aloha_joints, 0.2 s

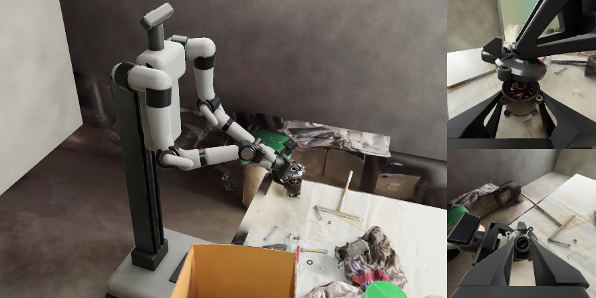R joints -3 11 -31 -100 -2 36 -22, 566 74 139, 53 64 -55, 77 -64 0, 29. L joints 6 9 -3 -69 1 -25 -43, 565 85 59, 70 -70 -14, -71 -70 0, 60. Torso joints 720. Base. Camera 900 -1439 1274, -32 76 -56, 92 39 0
[0.107, 0.162, -0.054, -1.196, 0.021, -0.430, -0.750, 0.66, -0.058, 0.186, -0.536, -1.754, -0.040, 0.629, -0.390, 0.32, 0.720, 0.000, 0.000, 0.000]

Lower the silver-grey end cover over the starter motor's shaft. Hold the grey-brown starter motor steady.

[0.107, 0.162, -0.054, -1.196, 0.021, -0.430, -0.750, 0.53, -0.121, 0.148, -0.564, -1.706, -0.054, 0.756, -0.389, 0.17, 0.720, 0.000, 0.000, 0.000]
